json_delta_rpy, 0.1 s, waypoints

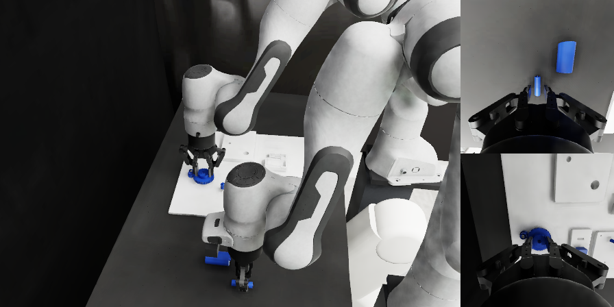R 558 -105 42, 0 0 -100, -100 -3 0, 31. L 395 236 32, -1 0 -100, 2 -100 0, 31. Camera 345 798 880, 11 -76 -64, -99 -15 0

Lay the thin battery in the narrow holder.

{"right": {"position": {"x": 0.0, "y": 0.1, "z": -7.7}, "rotation": {"roll": -0.3, "pitch": 0.3, "yaw": 0.1}, "grip": 0.00}, "left": {"position": {"x": 3.5, "y": 0.2, "z": -6.1}, "rotation": {"roll": -0.4, "pitch": -0.4, "yaw": 0.7}}}
